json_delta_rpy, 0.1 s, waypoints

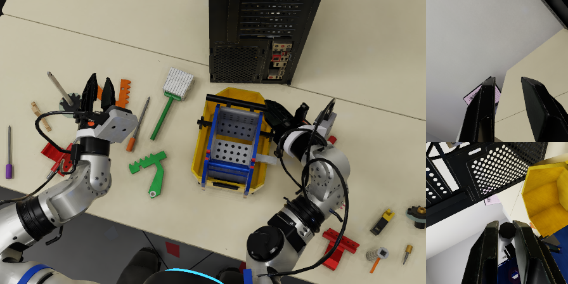R 429 -28 169, 61 71 -35, -47 -3 -88, 13. L 356 260 242, 96 27 9, 25 -63 -74, 24. Camera 81 -28 942, 31 10 -95, 30 -96 0

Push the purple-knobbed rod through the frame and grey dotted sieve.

{"right": {"position": {"x": -0.7, "y": 2.4, "z": -3.3}, "rotation": {"roll": -1.1, "pitch": 0.5, "yaw": 0.3}, "grip": 0.00}, "left": {"position": {"x": 0.2, "y": 0.5, "z": 0.2}, "rotation": {"roll": 0.4, "pitch": 0.0, "yaw": 0.2}, "grip": 0.28}}
